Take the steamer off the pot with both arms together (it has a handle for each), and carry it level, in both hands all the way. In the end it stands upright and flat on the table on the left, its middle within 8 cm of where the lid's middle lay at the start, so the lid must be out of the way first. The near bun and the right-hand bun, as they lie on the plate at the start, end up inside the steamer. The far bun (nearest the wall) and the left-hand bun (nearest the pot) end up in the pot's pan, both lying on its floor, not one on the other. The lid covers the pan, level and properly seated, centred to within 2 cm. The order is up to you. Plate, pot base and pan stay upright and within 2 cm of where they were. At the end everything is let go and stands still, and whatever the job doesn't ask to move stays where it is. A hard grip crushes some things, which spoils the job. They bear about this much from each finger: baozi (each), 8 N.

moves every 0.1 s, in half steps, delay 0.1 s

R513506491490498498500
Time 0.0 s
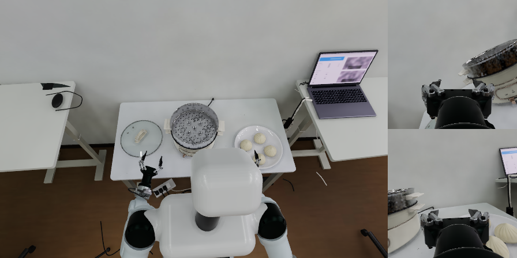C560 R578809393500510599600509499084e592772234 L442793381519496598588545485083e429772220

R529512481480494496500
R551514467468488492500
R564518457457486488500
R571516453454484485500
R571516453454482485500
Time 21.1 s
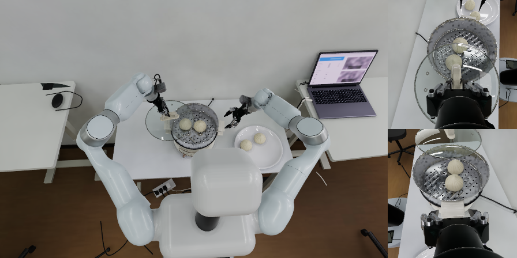C560 R541791430446584503504500600083e611691349 L466771429533594505518499402020e410676344

L634488501503526497490
L624488502501524499490
L596490504500518497490e551522529
L573490506503514497490e536524521
L537490507502504496490
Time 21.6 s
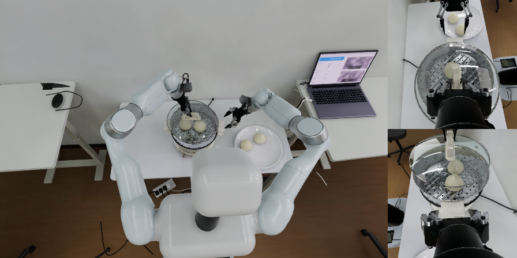C560 R541791430446584503504500600083e611691349 L495771428533594498497499400020e426679353

L517488504
L504488504
L504488504
L504488504
L506490503
L504492502
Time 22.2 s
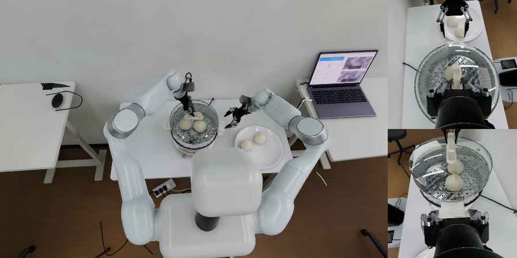C560 R541791430446584503504500600083e611691349 L498770429534594498496499400020e427680354

L503492503
L501494501
hold
hold
hold
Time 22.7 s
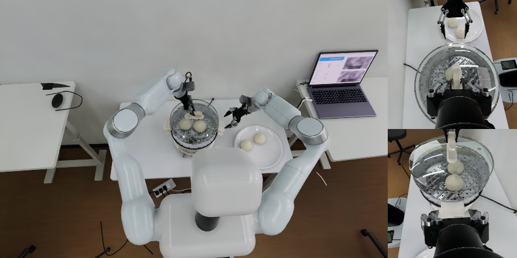C560 R541791430446584503504500600083e611691349 L498770429535594498496500400020e427681355

hold
L500520500
L497538500
L496546496
L496544496
L496536498
L494534497
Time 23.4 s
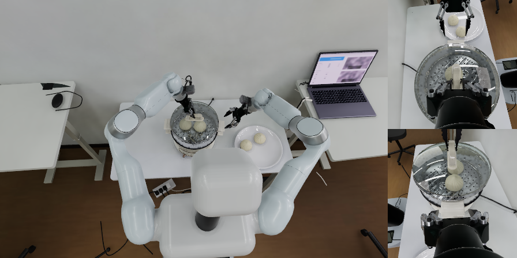C560 R541791430446584503504500600083e611691349 L498777429535594499496500400020e427684355

L496522498500500503530e493522504
L496512498500502503530e494518503
L500506497499500499526
L496512496499500501509
L496514496
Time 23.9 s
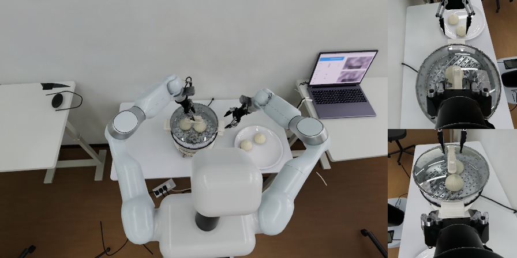C560 R541791430446584503504500600083e611691349 L498778430535594499496501400049e426686356

L496512496
L496510496
L497506497
L482492498499500501534
L466478501498500504534
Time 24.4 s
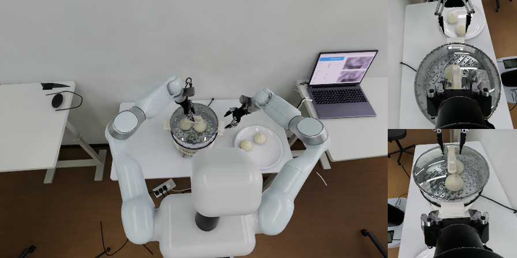C560 R541791430446584503504500600083e611691349 L498779429534594498495500400055e426686356

L432486508501500518523
L412500510504500531506
L396516508504498540500
L391520505502500544500
L399532503502500544500e521498505
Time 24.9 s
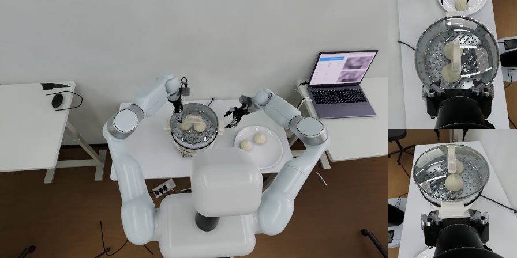C560 R541791430446584503504500600083e611691349 L474781430507600500496500400082e428682355

L409542505501500543500e524510511
L441546498499500531500
L460540498501500521500
L479520503501500510500
L494506500
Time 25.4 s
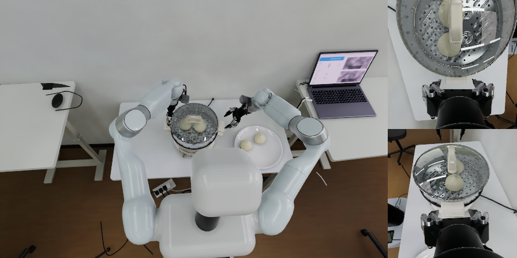C560 R541791430446584503504500600083e611692349 L459791431482598501496500400082e433683357

hold
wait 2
R492516500 L496516501
R482530498 L493534504
R478536496 L492544500
R478532496 L492540500
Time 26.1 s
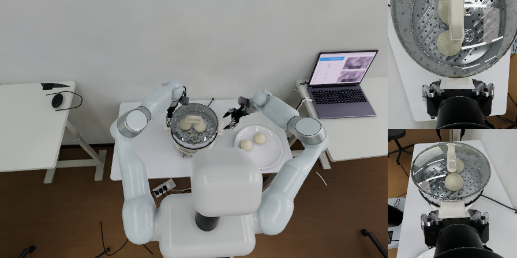C560 R539796430447584503505500600083e610693351 L458796431482598501496500400082e433686358

R479528498 L492536500
R479526501 L492534500
R480524502 L492532500
R483522502 L493528501
R489512502500500500460 L494516500500500500460
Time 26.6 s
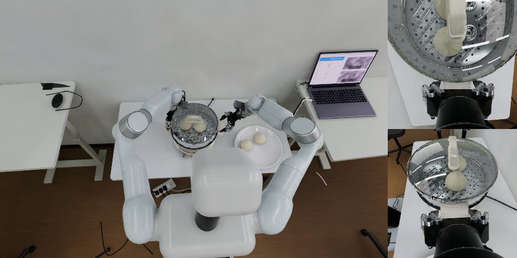C560 R535802429447585502504500600083e607696353 L457803431482598501496500400082e433690359

R496502504500502500460 L497506500500500500460
R497498500500500500460 L499502501501500501460
R497498500500500500460 L499502501501500501460
R497498500500500500460 L499502501500500500460
hold
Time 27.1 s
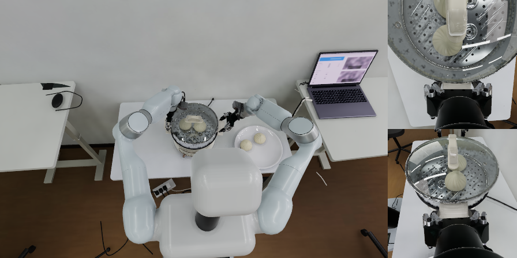C560 R534803430447585503505500600076e607697354 L457804431481598501496500400076e433691359

hold
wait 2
R499480501 L497482500
R499462501 L497464500
R489450500 L489450502501502501490
R480446502503504503490 L481444509
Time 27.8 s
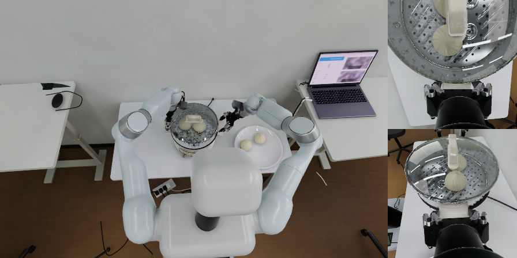C560 R533799429448585502505501600076e607695353 L456800430481598500495499400076e431689358

R447462489503508503490 L450462508503506500490
R421478483503510503490 L425478507501510499490
R391488470501510501490 L395490501500512500490
R377488469503510500490e487514512 L382490502500512500490e425502471
R367488465503512500490e479522519 L373490500500512500490e424506467
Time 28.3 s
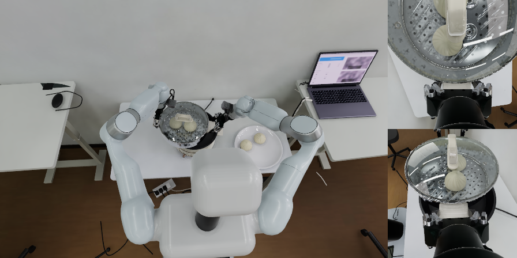C560 R516795423448585506513501599076e605692353 L439796431481598502487500401076e422685354

R366494463503512503490 L374492499501512499490
R364496462503512503490 L376494498500512500490
R363494463501512501490 L373490500501512501490
R361494464501512501490 L373490500501512501490
R359494464503512503490 L371490502500512500490
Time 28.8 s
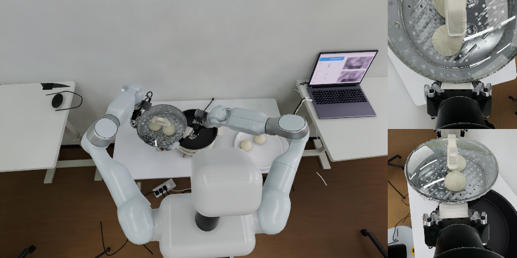C560 R483795413449585513526500597076e594696360 L407797431482598505474500403076e406687347

R357496466503512503490e399506535 L371492502500512500490e456526475
R356496464501512501490e387500533 L370494500501512501490e460532477
R366502466503510500490 L380502499503510500490
R374510472503510500490 L388506502501510501490
R416546479 L426542500
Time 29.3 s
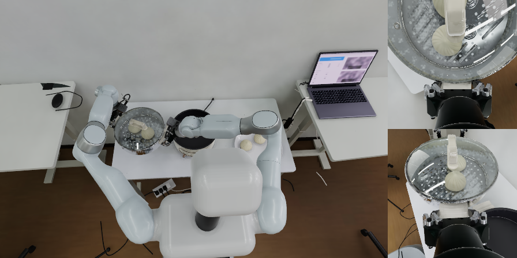C560 R450796404451585520538500593076e572701368 L377797430483598507462500407076e398694342

R454576491 L459572500
R486598497 L490592501
R493600498 L496592501
R496600498 L499590501e516572512
R496598498 L500588500e518576511
